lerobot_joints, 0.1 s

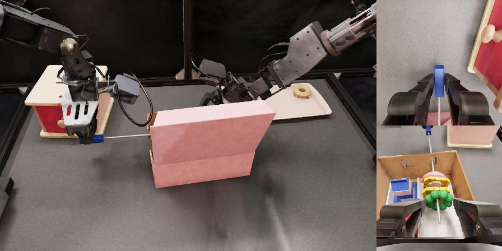R joints -28 18 31 109 17 -128, 176 -1 55, 5 75 -66, 100 -5 1, 45. L joints 32 -4 38 2 56 28, 156 229 69, 0 1 -100, 100 8 0, 14. Camera -314 55 530, 73 -6 -69, -8 -100 0
{"right_j1.pos": -27.9, "right_j2.pos": 17.8, "right_j3.pos": 31.0, "right_j4.pos": 108.8, "right_j5.pos": 16.7, "right_j6.pos": -128.0, "right_grip.pos": 71, "left_j1.pos": 32.3, "left_j2.pos": -3.6, "left_j3.pos": 37.7, "left_j4.pos": 1.8, "left_j5.pos": 56.0, "left_j6.pos": 27.9, "left_grip.pos": 22}

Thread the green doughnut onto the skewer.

{"right_j1.pos": -27.3, "right_j2.pos": 18.1, "right_j3.pos": 30.1, "right_j4.pos": 109.2, "right_j5.pos": 17.0, "right_j6.pos": -127.9, "right_grip.pos": 0, "left_j1.pos": 31.0, "left_j2.pos": -1.7, "left_j3.pos": 35.4, "left_j4.pos": 1.8, "left_j5.pos": 56.2, "left_j6.pos": 26.6, "left_grip.pos": 0}
